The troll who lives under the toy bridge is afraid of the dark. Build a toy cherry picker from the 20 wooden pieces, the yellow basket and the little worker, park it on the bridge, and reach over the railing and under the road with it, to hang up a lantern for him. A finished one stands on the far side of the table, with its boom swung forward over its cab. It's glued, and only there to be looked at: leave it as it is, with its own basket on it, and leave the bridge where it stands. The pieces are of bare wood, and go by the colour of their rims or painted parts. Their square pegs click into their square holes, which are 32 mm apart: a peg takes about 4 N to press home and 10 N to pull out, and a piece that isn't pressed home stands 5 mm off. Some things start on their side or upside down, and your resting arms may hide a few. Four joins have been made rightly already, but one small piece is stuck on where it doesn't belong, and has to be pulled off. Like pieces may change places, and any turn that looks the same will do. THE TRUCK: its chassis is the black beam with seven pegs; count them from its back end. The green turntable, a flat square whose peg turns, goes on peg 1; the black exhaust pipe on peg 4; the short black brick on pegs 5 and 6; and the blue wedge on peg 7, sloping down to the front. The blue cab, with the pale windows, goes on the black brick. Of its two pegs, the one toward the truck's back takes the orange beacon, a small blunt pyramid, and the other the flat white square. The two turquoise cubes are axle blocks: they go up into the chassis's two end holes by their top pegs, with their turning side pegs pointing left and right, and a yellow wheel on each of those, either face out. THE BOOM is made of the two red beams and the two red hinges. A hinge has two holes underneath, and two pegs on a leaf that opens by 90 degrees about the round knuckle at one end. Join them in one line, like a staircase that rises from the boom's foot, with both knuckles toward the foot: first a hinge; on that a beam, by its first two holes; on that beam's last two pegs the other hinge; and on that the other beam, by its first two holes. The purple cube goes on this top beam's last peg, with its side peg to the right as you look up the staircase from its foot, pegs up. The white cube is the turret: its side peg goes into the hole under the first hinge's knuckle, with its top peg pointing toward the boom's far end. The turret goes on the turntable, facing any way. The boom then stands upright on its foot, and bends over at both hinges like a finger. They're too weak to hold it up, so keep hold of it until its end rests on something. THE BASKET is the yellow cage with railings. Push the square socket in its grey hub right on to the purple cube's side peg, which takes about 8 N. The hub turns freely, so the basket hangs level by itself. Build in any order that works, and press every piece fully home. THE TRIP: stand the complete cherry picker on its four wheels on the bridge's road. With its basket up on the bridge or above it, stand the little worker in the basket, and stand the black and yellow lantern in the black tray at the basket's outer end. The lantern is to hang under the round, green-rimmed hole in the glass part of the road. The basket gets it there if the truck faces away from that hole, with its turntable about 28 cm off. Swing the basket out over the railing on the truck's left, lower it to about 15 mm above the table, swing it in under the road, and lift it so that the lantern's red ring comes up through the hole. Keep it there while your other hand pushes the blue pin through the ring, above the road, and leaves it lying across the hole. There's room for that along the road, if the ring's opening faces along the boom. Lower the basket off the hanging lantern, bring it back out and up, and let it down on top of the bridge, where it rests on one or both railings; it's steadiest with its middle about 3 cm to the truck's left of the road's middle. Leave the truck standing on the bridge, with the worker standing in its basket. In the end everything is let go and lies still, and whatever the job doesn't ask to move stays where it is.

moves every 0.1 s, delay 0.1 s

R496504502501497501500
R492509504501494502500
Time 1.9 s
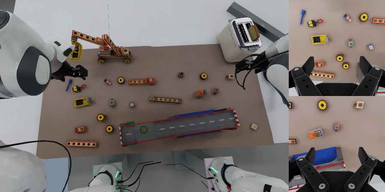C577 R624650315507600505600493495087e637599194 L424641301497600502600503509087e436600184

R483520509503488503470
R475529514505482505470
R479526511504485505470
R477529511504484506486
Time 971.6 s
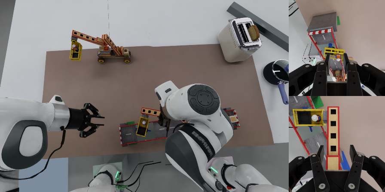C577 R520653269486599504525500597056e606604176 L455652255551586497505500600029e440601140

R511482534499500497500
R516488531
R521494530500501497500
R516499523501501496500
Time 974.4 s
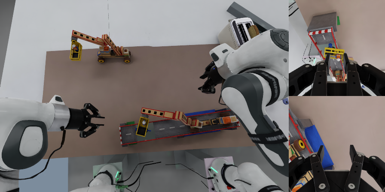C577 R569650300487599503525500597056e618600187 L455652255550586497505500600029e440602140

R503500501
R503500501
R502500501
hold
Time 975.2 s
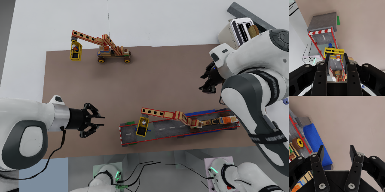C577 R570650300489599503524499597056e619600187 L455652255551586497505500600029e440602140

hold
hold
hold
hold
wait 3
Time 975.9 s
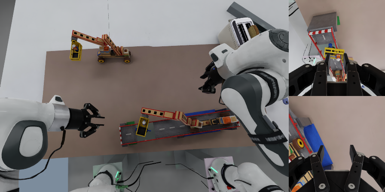C577 R569650300489599503524499597056e619600187 L455652255551586497505500600029e440602140

hold
hold
hold
hold
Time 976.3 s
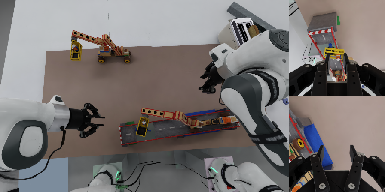C577 R569650300489599503525500597056e619600187 L455652255551586497505500600029e440602140

hold
hold
hold
hold
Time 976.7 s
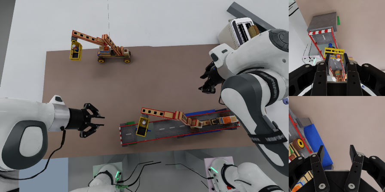C577 R569650300489599503525500597056e619600187 L455652255551586497505500600029e440602140

done
